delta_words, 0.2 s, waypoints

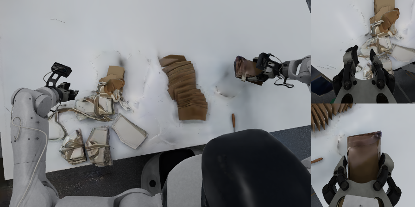R 471 968 355, -66 71 25, 35 0 94, 94. L -367 887 228, 15 91 39, 94 -1 -33, 32. Camera 1072, 0 98 19, 100 0 0

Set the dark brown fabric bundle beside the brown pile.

R left 63 up 19 near 6 tipaway 0 close 40 L near 1 tipaway 0 open 1
